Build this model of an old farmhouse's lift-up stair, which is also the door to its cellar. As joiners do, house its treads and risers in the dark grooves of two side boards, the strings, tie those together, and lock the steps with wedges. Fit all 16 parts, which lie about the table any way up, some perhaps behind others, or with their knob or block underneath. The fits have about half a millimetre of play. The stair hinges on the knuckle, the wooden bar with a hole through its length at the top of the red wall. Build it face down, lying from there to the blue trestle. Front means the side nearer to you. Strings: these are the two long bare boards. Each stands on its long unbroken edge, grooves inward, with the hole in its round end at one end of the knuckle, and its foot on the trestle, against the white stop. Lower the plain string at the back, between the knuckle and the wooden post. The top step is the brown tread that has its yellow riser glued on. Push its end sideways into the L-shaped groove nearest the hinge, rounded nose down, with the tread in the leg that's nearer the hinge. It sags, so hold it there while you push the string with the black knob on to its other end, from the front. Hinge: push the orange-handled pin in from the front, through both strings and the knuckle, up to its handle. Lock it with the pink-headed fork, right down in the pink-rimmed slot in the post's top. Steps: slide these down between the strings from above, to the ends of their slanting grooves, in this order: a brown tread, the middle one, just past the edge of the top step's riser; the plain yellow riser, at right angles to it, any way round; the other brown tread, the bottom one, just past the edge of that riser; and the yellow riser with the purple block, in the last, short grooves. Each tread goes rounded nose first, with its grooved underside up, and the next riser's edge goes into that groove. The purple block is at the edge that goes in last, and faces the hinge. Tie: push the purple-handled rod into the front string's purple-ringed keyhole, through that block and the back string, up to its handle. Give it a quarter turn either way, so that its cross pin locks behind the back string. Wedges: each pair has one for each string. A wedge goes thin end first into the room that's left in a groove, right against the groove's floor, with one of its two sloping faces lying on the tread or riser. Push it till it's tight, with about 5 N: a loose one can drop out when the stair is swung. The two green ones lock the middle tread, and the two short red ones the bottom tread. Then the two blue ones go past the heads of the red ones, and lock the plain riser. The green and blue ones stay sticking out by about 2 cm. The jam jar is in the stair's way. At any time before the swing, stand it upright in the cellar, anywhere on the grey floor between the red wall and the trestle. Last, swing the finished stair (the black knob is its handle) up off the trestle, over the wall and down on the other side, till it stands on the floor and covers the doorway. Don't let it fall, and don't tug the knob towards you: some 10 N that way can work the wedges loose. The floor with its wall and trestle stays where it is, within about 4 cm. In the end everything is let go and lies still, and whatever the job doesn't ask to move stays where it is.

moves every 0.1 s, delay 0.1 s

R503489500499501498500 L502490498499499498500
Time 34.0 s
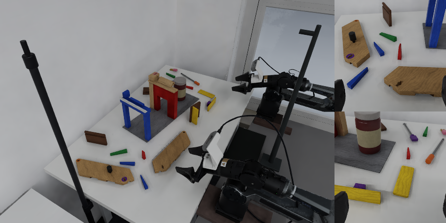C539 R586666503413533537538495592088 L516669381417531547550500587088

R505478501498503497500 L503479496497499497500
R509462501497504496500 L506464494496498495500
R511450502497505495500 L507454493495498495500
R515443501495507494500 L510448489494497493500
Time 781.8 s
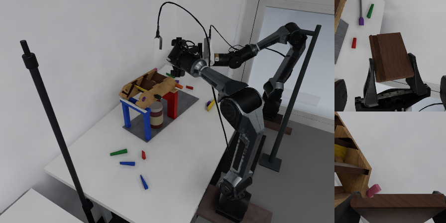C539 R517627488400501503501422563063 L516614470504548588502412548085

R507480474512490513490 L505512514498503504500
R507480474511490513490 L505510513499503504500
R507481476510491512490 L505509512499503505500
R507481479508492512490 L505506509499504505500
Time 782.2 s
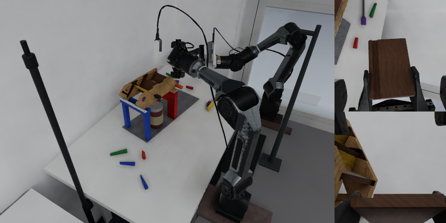C539 R518626484400497497501417556063 L516616472504549587500413549085

R507481481507492512490 L505505507500504505500
R506481482506493511490 L505504506499504505500
R506481482506493511490 L505504506499504506500
R507481481506493511490 L506504506499504506500
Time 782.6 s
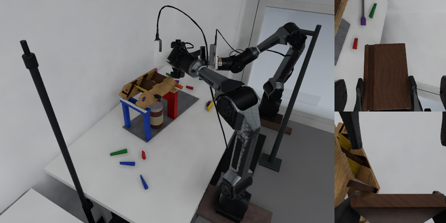C539 R519626480400494492501414550063 L516616473504549587500413549085

R507482483505493510490 L506505505499504505500
R506482486504494510490 L506505505499504505500
R505482489502495509490 L505505505499504505500
R504481490501495509490 L505505505499504505500
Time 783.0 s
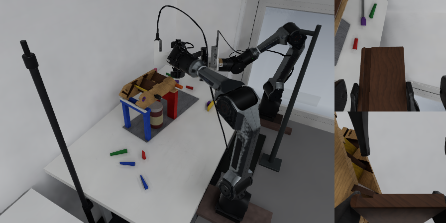C539 R520626478401493490501412548063 L516616473504549587501413549085

R504482491501496509490 L506505505499504505500
R504482491501496509490 L506505505499504505500
R504481491501496509490 L505505505499504505500
R504481491501496508490 L506505505499504505500
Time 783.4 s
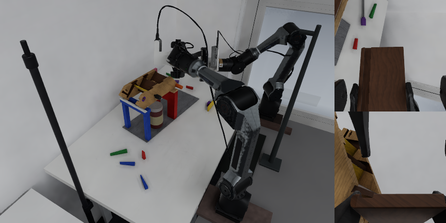C539 R520626478401493489501412548063 L516616473504549587501413549085

R504481491501496508490 L505505505499504505500
R504482491501496508490 L506504505499504505500
R504482492501496508490 L505504505499504505500
R504482492501496508490 L505505505499504505500
R504481492501496508490 L506505505499504505500
R504482492501496508490 L506505505499504505500
R504482491501496508490 L506505505499504505500
R504481491501496508490 L505505505499504505500
R504482492502496508490 L506505505499504505500
R504482492502496508490 L504504505500503505500
R504481491501496508490 L504504504500503505500
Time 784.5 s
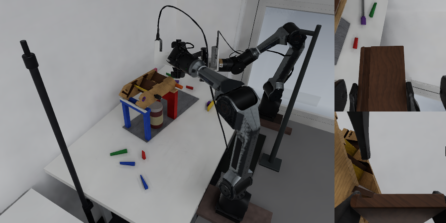C539 R520626478401493489501412548063 L516617473505549587501413549085

R504482491501496508490 L503504504500503505500
R504482492501496508490 L503504503499503504500
R504481492501496508490 L504504503499503504500
R504481492501496508490 L504504503499503503500
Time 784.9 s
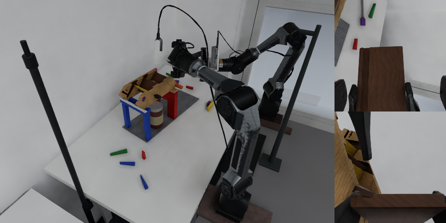C539 R520627478401493489501412547063 L516617473504549587502413549085

R504482492501496508490 L504504503499503503500
R504481492501496508490 L504504503499503503500
R504481492501496508490 L504504503499503503500
R504482491501496508490 L504504503499503504500
R504482491501496508490 L503503503499502503500
R504481492501496508490 L502502502500502503500
R504482492501496508490
R504481492501496508490
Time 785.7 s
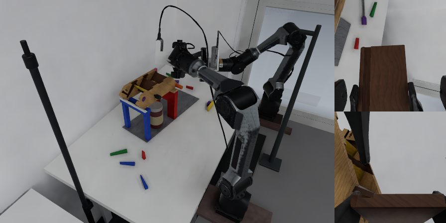C539 R520627478401493489501412547063 L517618474505549587505413549085

R504481492501496508490
R504482492501496508490
R504481492501496508490
R504481491501496508490
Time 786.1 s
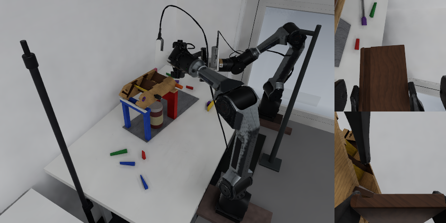C539 R520627478401493489501412547063 L517618474505549587506413549085

R500500500500500500490 L500500500
hold
R501497499
R502490496500498504490
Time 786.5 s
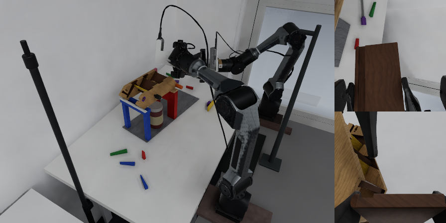C539 R519630479400498490497412548063 L517618474505549587507413549085

R502486495500498506490
R502485495500497507490
R502484495500497507490
R502484494501497507490
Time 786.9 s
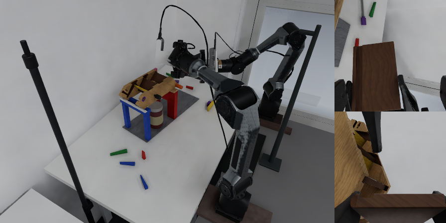C539 R519631479400499491496412548063 L517618474505549587507413549085

R502484494501497507490
R502483494501497508490
R502484494501497507490
R502484494501497507490
R502483494501497508490
R502483494501497508490
R503483494501497508490
R503483494500497508490
R503483494500497508490
R503482494500497508490
R502481494501497508490
R502481494501497508490
R502482494501497508490
R502481494500497508490
R502481494500497508490
R502482494500497508490
R502482494501497508490
R503481494501497508490
R503481494501497508490
R502482494500497508490
R502482494500497508490
R502482494501497508490
R502486496501498506490
R501495498500499502490
R500500500500500500490
R500497499
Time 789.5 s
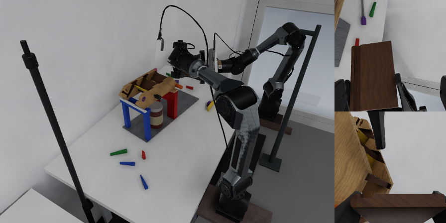C539 R519632479400502492494412548063 L517618474505549587506413549085

R501492497500499504490
R501487495500498506490
R501485495500497507490
R501484495501497507490
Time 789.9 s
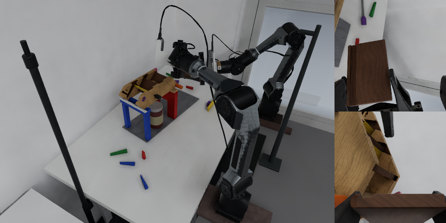C539 R519635481400506494492413549063 L517618474505549587506413549085

R501484494501497507490
R501484494501497507490
R501484494501497507490
R501484494501497507490
R501484494501497507490
R501484494501497507490
R501484494501497507490
R501484494501497507490
R501487495500498506490
R501490497500499504490
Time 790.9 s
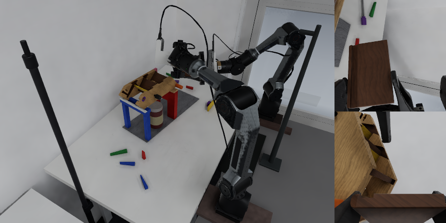C539 R519634480400503492494412548063 L517618474505549587506413549085

R501493498
R501494499
R501494499
R501493499
R501493499
R501494499
R501494499
R501493499
R501494499
R501494499
R501493499
R501493499
R501493499
R501494499
R501494499
R501494499
R501494499
R501494499
R501495499
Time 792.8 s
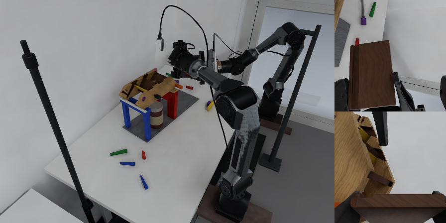C539 R519633479400502492495412548063 L517618474505549587506413549085

R501496500
R500496500
R500497500
R500497500
